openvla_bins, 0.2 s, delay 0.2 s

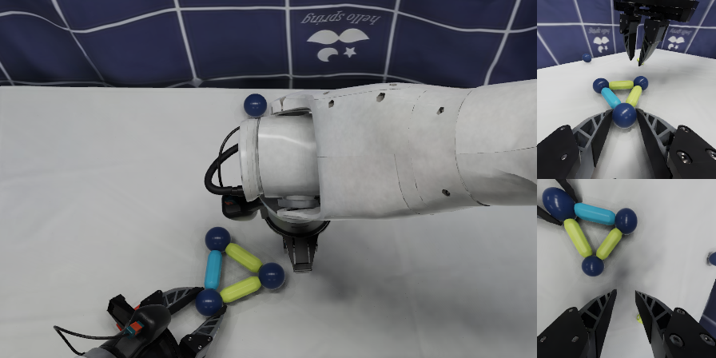R 44 61 830, 5 34 94, -6 -94 34, 29. L -78 159 822, 59 -35 73, 74 59 -32, 34. Camera 815, 0 -48 -88

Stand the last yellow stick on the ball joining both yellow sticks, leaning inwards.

150 118 132 134 129 64 93 128 128 128 128 128 128 63
